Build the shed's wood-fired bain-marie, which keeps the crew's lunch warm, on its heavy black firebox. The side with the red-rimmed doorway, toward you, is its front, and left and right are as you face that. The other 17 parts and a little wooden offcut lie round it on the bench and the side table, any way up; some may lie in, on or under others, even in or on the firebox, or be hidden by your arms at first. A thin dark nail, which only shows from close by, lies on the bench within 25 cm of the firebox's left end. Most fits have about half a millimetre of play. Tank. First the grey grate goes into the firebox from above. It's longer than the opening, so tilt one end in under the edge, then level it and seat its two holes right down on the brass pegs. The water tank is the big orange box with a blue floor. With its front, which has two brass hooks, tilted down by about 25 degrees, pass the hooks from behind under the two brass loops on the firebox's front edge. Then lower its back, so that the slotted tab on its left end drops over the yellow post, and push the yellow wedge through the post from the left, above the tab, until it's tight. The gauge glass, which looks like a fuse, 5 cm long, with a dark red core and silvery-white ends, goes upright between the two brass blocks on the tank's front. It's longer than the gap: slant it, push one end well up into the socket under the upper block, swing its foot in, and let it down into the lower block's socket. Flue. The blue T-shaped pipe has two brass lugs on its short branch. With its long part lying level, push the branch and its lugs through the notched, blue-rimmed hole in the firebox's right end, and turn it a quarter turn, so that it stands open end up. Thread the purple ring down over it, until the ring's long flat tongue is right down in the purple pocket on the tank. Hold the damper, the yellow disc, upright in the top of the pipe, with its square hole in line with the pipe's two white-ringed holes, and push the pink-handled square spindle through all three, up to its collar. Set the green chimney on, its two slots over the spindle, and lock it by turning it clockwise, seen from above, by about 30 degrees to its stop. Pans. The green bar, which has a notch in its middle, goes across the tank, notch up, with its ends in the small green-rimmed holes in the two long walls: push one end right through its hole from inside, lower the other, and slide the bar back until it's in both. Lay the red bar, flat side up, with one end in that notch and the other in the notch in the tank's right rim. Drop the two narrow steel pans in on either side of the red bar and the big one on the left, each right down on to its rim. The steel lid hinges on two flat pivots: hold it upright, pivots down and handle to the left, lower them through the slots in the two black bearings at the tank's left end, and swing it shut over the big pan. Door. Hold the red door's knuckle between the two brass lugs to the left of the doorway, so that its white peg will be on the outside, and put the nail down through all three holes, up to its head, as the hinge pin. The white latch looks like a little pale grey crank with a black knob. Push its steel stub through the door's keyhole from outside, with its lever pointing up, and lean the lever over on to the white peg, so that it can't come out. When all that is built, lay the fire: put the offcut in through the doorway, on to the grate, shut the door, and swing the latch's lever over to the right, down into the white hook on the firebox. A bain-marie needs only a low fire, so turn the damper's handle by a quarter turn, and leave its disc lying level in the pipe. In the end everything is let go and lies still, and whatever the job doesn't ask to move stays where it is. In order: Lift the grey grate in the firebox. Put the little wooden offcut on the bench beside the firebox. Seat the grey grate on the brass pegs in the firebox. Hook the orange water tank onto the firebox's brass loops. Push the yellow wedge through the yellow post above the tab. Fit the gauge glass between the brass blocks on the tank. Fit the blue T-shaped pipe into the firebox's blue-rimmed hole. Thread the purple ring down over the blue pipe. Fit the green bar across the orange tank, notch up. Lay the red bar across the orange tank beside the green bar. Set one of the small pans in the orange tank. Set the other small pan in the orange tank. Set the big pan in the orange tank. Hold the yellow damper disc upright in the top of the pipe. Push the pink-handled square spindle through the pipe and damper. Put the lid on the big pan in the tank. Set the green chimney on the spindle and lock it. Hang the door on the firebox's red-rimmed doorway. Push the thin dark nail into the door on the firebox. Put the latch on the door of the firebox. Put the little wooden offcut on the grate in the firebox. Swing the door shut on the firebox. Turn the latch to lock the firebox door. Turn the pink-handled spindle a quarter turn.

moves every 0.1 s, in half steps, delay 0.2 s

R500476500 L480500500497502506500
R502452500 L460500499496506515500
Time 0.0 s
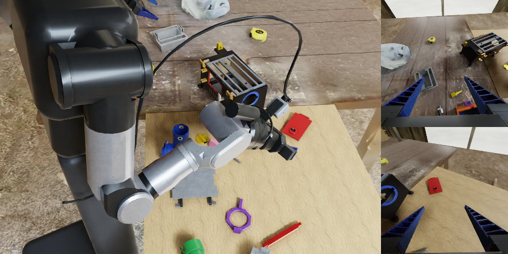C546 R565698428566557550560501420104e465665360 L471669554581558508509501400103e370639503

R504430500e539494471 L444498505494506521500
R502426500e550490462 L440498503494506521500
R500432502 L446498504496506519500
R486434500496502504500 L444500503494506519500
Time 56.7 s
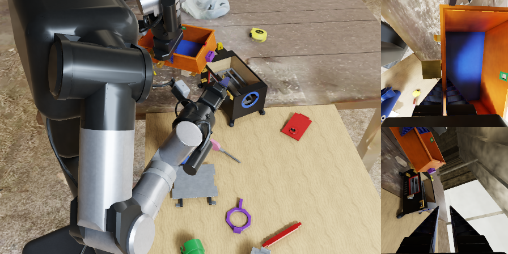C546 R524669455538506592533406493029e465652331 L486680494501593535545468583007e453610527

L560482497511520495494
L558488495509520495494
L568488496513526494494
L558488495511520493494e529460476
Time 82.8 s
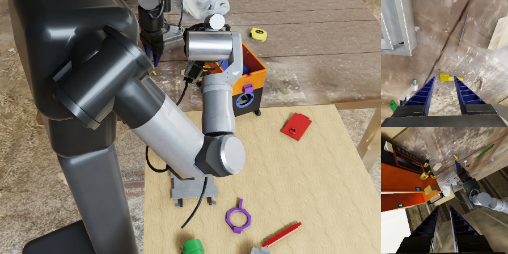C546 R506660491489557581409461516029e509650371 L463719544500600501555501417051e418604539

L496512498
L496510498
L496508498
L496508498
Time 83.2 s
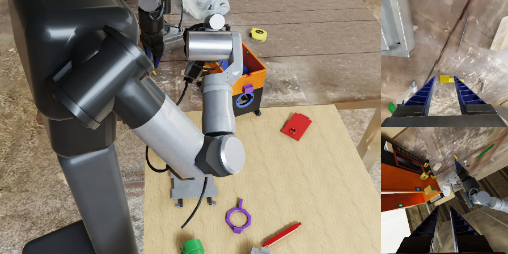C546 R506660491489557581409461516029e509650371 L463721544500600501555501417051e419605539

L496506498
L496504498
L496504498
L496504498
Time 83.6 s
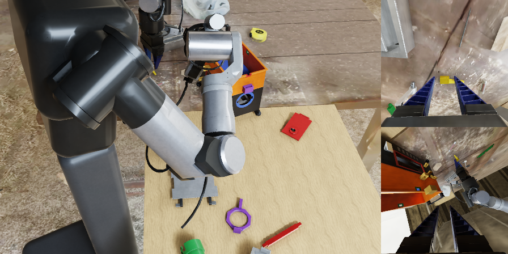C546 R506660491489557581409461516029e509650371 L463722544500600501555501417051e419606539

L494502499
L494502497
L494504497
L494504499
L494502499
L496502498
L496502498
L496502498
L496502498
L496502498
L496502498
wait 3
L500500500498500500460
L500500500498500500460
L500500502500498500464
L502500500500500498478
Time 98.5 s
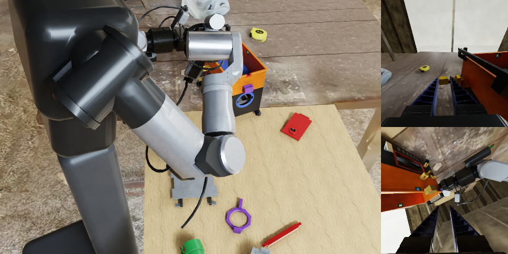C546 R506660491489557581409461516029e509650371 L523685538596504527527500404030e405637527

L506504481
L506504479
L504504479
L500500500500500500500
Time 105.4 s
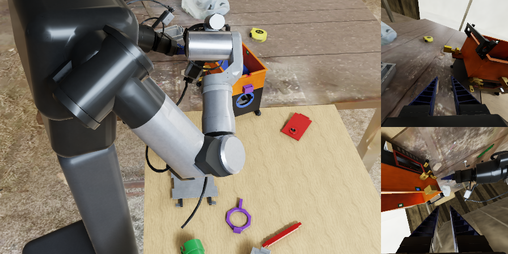C546 R506660491489557581409461516029e509650371 L500694528585544531543478413036e394621532

L474506487487496530500
L475506489487496530500
L474504487487494530500e515474510
L473506489487494530500e517480508
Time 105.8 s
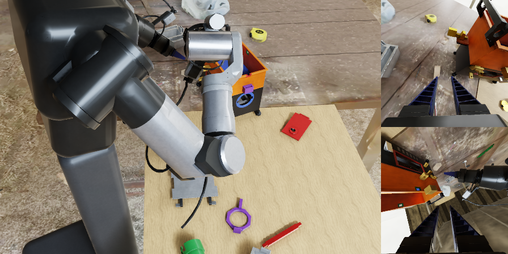C546 R506660491489557581409461516029e509650371 L492698524570566527552479417036e398613536

L479504488485494528500
L477504495487494528500
L475506493489496529500
L471510495489494529500
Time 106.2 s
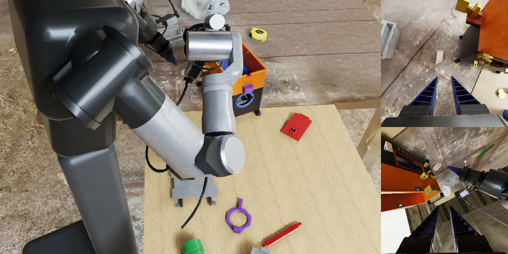C546 R506660491489557581409461516029e509650371 L485701520553582521559482421036e402609538

L475510493487494530500
L473510493487494530500
L479508496489494525500
L482508498491494523500
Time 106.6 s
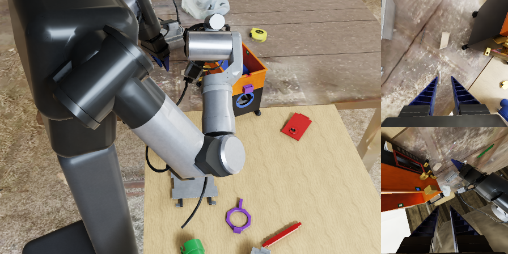C546 R506660491489557581409461516029e509650371 L477705516528595512566490426036e408607539

L488504499492496519500
L496500502497498508500
L496500504499498506500e504512498
L492502501497498510500
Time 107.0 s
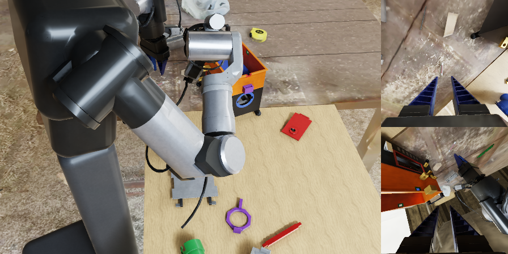C546 R506660491489557581409461516029e509650371 L472707514512599505569495428036e413609539

L496502500497496508500
L498500504497496506500
L498498502497498506500
L498498504499498506500
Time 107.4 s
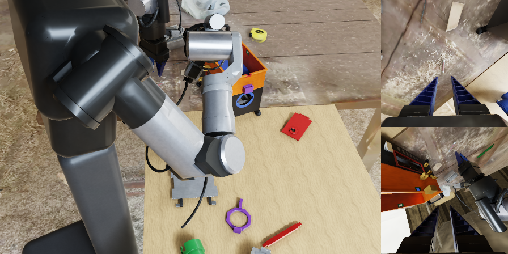C546 R506660491489557581409461516029e509650371 L469709513505600502571498429036e414611538

L498498502499498506500
L500498504
L503498506
L505496505
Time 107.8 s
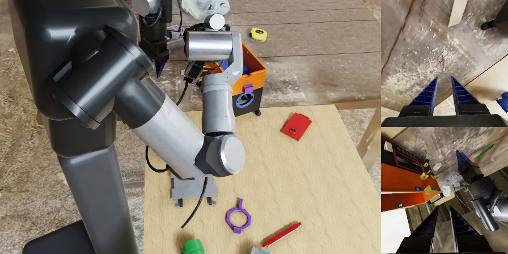C546 R506660491489557581409461516029e509650371 L468709513500600500572499430036e415612538

L505496505
L505496505
L505496505
L505496505
L502496504
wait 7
L502516500500508500500
L502532500500516502500
L498540498498514502500
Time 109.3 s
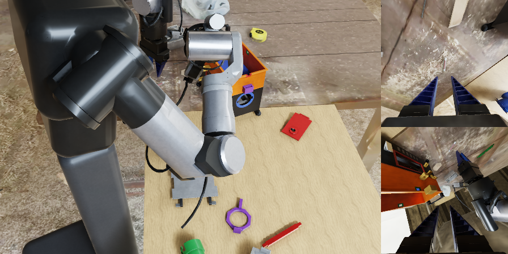C546 R506660491489557581409461516029e509650371 L469709513501600500571500429036e415612538

L498536500500510500500
L496530500500506502500
L494526497498504502500
L496516498
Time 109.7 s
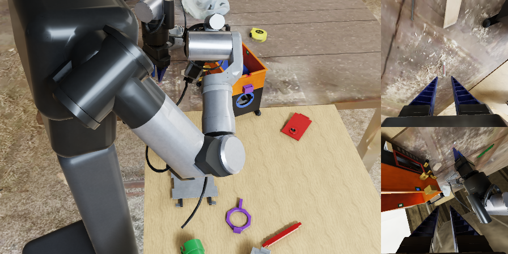C546 R506660491489557581409461516029e509650371 L469715514500600500564500423036e417616537

L494514499
L498514498
L496516498
L496516498
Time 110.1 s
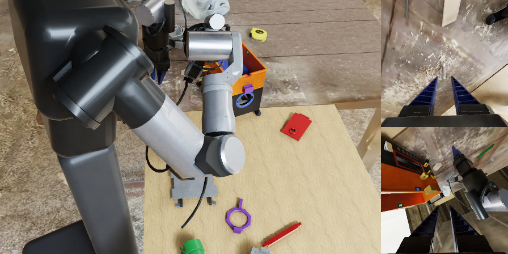C546 R506660491489557581409461516029e509650371 L469718513500600500563500422036e418617537

L496516498
L496514498
L496512498
L496508498
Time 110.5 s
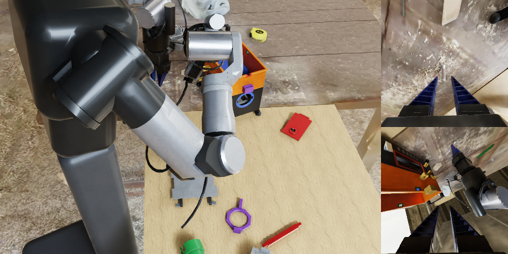C546 R506660491489557581409461516029e509650371 L469720513500600500563500422036e418619536

L496504498
L496504498
L496504498
L496504498
L496504498
L498504500
L498502500
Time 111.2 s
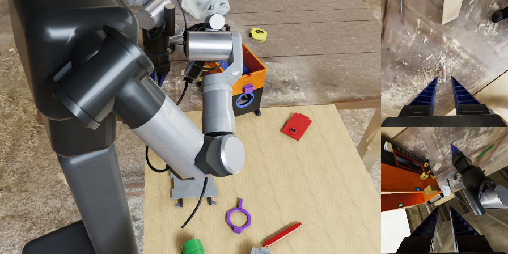C546 R506660491489557581409461516029e509650371 L469721513500600500563500422036e418619536

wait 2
L500502498
L498506498
L498506498
L498506500
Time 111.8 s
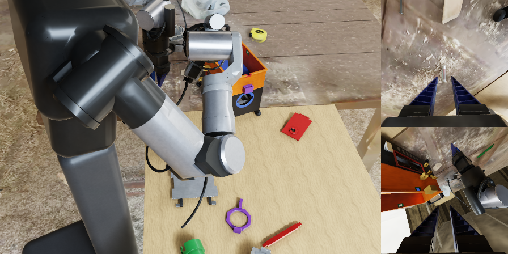C546 R506660491489557581409461516029e509650371 L469721513500600500563500422036e418619536

L500504500
L500504500
L500504500
L500506500
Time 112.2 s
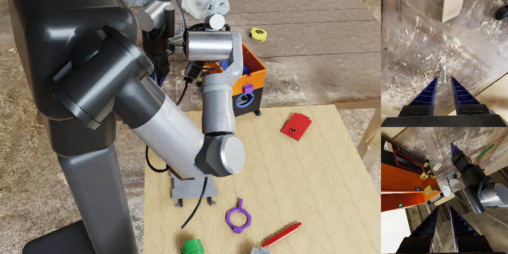C546 R506660491489557581409461516029e509650371 L469722513500600500563500422036e418620536

L500506500
L500504500
L500500500
hold
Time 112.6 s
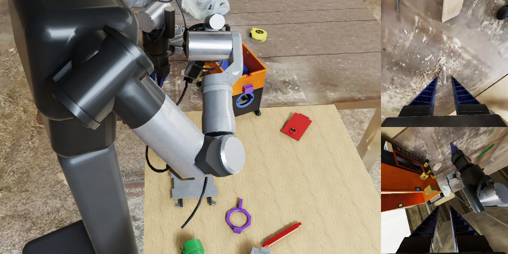C546 R506660491489557581409461516029e509650371 L469723513500600500563500422036e418620536

L500498500
L500496500
L500494500
L500496500
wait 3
L502496500
L502496502
L502496502
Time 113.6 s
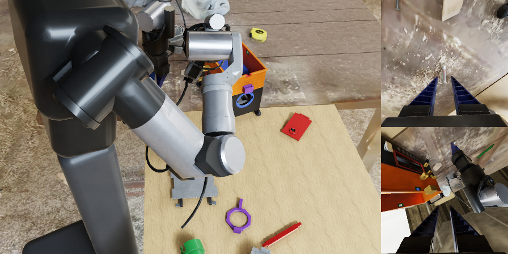C546 R506660491489557581409461516029e509650371 L468723513500600499563500422036e418620536

hold
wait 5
L502500500500500500464
L500500500500500500464
L500500500500500500478
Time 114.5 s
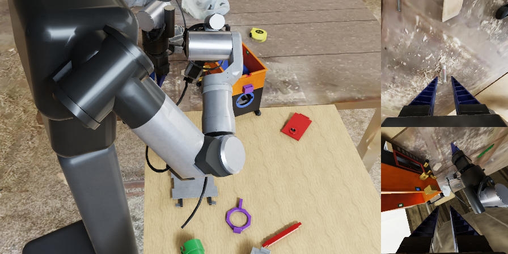C546 R506660491489557581409461516029e509650371 L469722513500600500563500422029e418620536

L500502500500500500492
L500502500500500500492
L500502500500500500492
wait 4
L500478500
L502456500
L517446494502506486492
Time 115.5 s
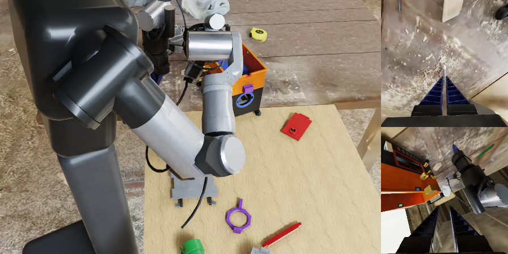C546 R506660491489557581409461516029e509650371 L469722513500600500563500422009e418620536

L529446487505512473492
L529460476503514471492
L531472472503514471492
L529476474504514469492
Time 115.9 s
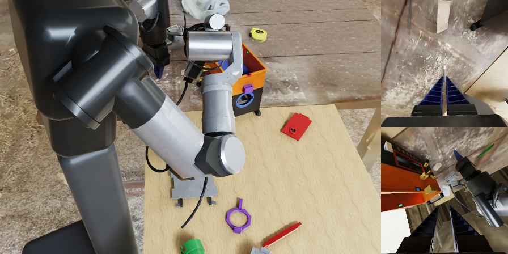C546 R506660491489557581409461516029e509650371 L473712512512599502559494419009e414613538

L529476474504516469492
L527476475502516470492
L529476476502514470492
L527478477504514469492e463510492
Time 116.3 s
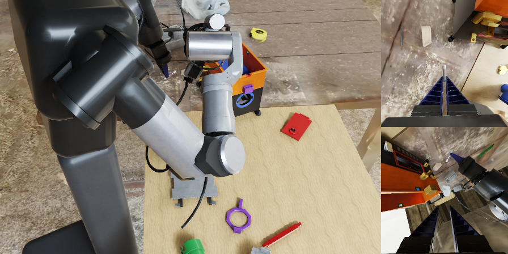C546 R506660491489557581409461516029e509650371 L481706508535594503547485413009e408611538

L529476474504514469492e463516490
L527478473502514470492
L529478474502514470492
L527478475503514471492
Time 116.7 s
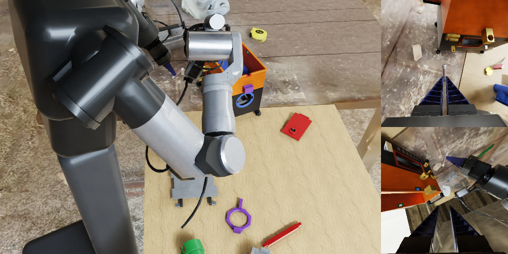C546 R506660491489557581409461516029e509650371 L488701504557582502533479408009e401612537

L529478474502514470492
L529478474502514470492
L528480479505512471492
L530478480504512469492
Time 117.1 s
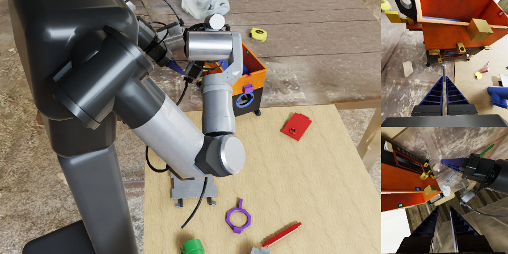C546 R506660491489557581409461516029e509650371 L495695498574567496516476404009e395616534

L530480480502512470492
L530480484503512471492
L530478484504512469492
L529472491503508475492e475544463
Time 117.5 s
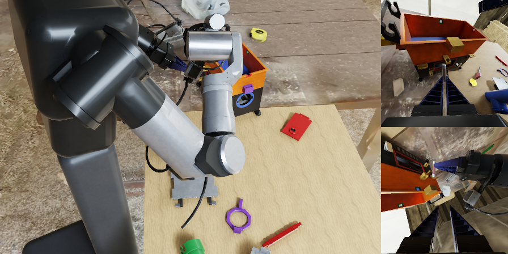C546 R506660491489557581409461516029e509650371 L502690494587548490501477403009e389625529

L524470499502504486492
L516476502501504492492
L504494500
hold
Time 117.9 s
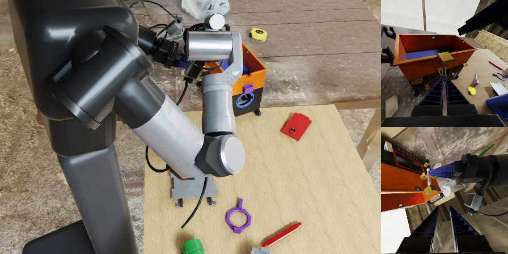C546 R506660491489557581409461516029e509650371 L508685492593534485492480402009e386632523

hold
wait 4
L502496502502498498492
L502496504505498493492
L502494502505500491492
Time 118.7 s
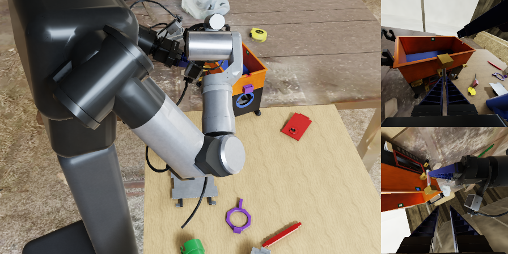C546 R506660491489557581409461516029e509650371 L508684492593533485491480402009e385632523

L502496504503500494492
L502498504
hold
hold
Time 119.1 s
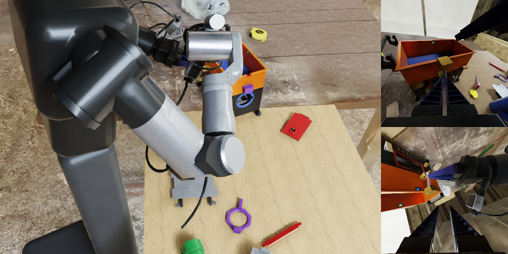C546 R506660491489557581409461516029e509650371 L509683492595529486490483402009e383635519

hold
L500498502
L502494502502500498492
L502494502
L502494502
L502492502
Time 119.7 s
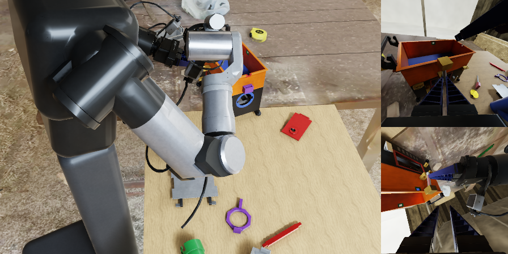C546 R506660491489557581409461516029e509650371 L509683492595529486490484402009e383635519

L504492502
L504492502
L504492502
L504492502
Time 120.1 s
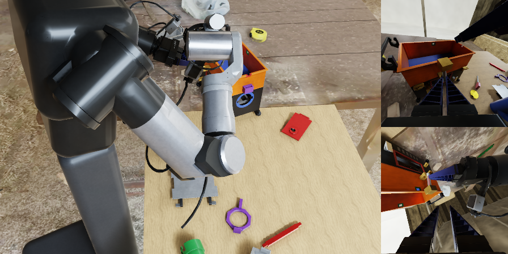C546 R506660491489557581409461516029e509650371 L509682492595528486490484402009e383635519

L504492502502500498492
L502494502
L502496502502500496492
L502496502501500494492
